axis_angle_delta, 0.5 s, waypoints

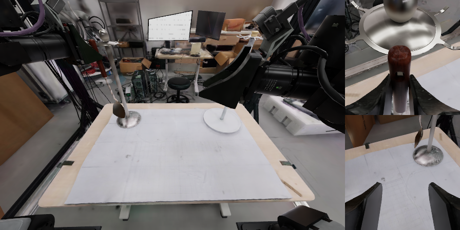R 255 -94 342, 36 93 -1, 93 -36 -2, 51. L 447 255 363, 89 -45 -7, -45 -89 2, 17. Camera -1 -2 477, 75 -2 -66, -2 -100 1

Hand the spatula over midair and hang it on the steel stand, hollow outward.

right position: 0.0 0.0 0.0; rotation: 0.00 0.99 0.12 0.2; gripper: 5.1
left position: 0.1 0.0 0.1; rotation: 0.12 -0.92 0.38 0.3; gripper: 3.9
